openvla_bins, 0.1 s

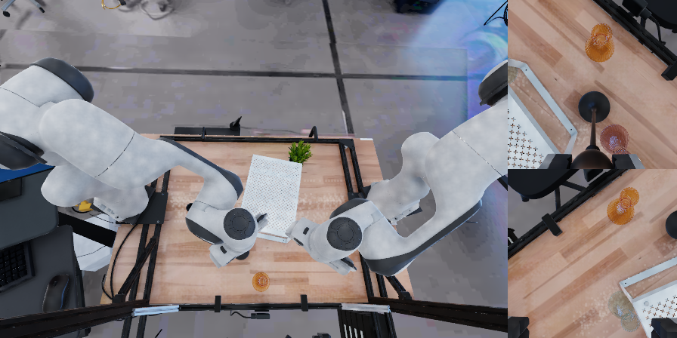R 184 258 754, -2 44 90, -81 -54 24, 78. L -43 239 778, -4 43 90, -75 59 -31, 25. Camera 1050, 4 -44 -90

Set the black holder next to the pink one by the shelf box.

121 135 131 128 123 118 255 127 127 132 128 128 128 50
